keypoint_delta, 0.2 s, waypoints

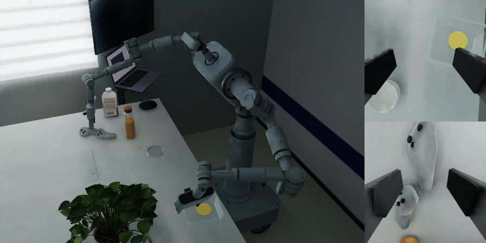R -592 1298 1864, -11 99 -1, -11 0 99, 65. L 24 1197 1070, -20 89 42, 90 -1 44, 88. Base. Head 0 60. Camera 1373, 0 56 83, 100 0 0

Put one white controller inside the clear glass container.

R504512500499499504501499495 L500500500496500498504500502 B500500500 E500500
